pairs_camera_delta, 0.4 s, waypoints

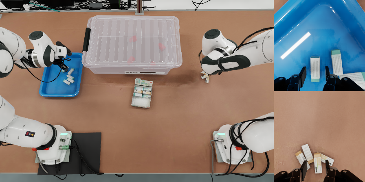R 472 -129 1075, 33 41 85, 16 86 -48, 42. L -510 -157 1145, -1 35 94, 77 60 -21, 42. Camera 1040, -1 -35 -94

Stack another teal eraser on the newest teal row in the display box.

R: grip=-1 | L: position x=-1 y=-1 z=+3 rotation rx=+0.3 ry=+0.3 rz=-0.2 grip=+1
